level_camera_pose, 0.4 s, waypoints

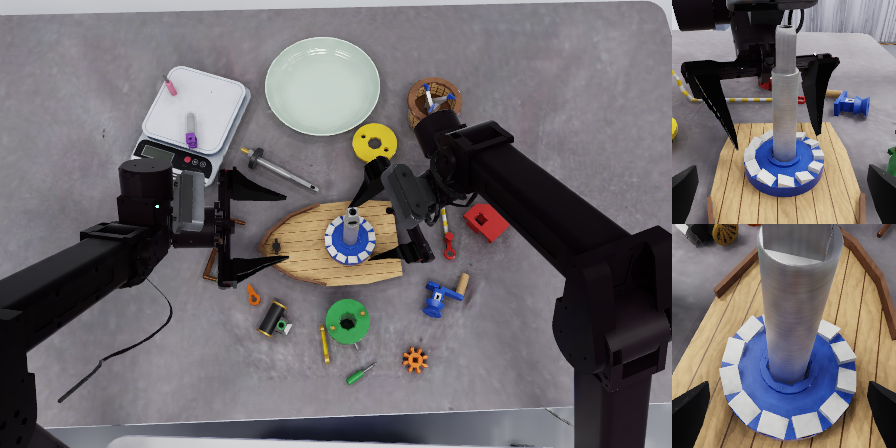R 46 706 225, -71 65 -26, -36 -2 93, 87. L -81 645 211, 98 20 7, 7 0 -100, 88. Camera 748, 0 95 32, 100 0 0
R512677306429565474464498593087 L480661303598520507507500400088

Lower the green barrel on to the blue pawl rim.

R522669297429565472463499593077
